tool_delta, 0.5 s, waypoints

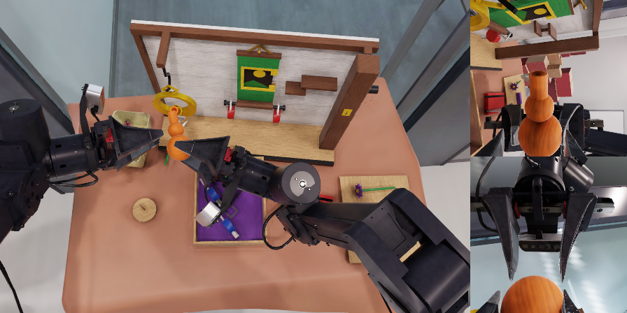R -90 573 238, -93 -27 26, 26 -96 -7, 42. L -134 561 249, 92 25 31, 29 -95 -8, 41. Camera 813, -1 93 37, 100 1 0

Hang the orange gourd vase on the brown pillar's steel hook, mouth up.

R500500500500500500458 L500502534498495499501
